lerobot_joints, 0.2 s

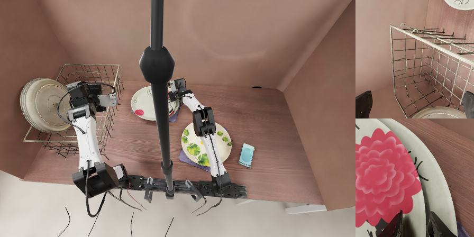R joints 24 152 129 -22 -8 -7, 606 50 50, 58 41 -70, 56 -83 -2, 21. L joints 26 66 71 -38 17 101, 334 371 328, 84 12 -53, -52 -8 -85, 83. Camera -180 -30 964, 54 2 -84, 8 -100 2
{"right_j1.pos": 24.4, "right_j2.pos": 152.0, "right_j3.pos": 129.4, "right_j4.pos": -22.1, "right_j5.pos": -8.2, "right_j6.pos": -7.5, "right_grip.pos": 21, "left_j1.pos": 25.8, "left_j2.pos": 66.0, "left_j3.pos": 70.8, "left_j4.pos": -38.2, "left_j5.pos": 17.0, "left_j6.pos": 100.5, "left_grip.pos": 86}

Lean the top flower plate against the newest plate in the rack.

{"right_j1.pos": 25.5, "right_j2.pos": 151.4, "right_j3.pos": 127.2, "right_j4.pos": -21.9, "right_j5.pos": -13.1, "right_j6.pos": -2.9, "right_grip.pos": 20, "left_j1.pos": 16.3, "left_j2.pos": 61.6, "left_j3.pos": 59.5, "left_j4.pos": -33.6, "left_j5.pos": 21.5, "left_j6.pos": 103.2, "left_grip.pos": 76}
